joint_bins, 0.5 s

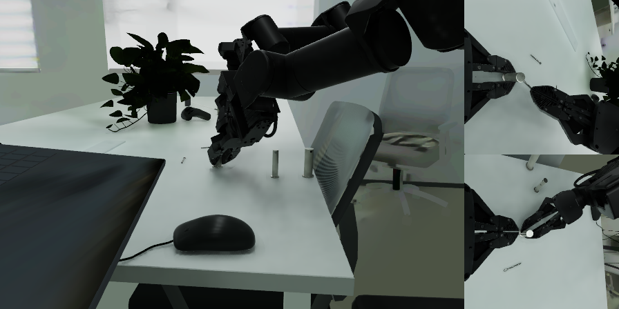R joints -41 -36 50 -83 -8 31 57, 522 -93 75, 11 59 -80, 98 -19 0, 3. L joints -45 26 -71 -75 39 22 -13, 526 -41 24, 40 -67 -62, -86 -50 0, 19. Camera 399 873 258, 10 -97 -24, -99 -10 0

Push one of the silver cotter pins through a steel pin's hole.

127 133 129 130 130 131 127 0 128 128 128 128 128 128 128 0
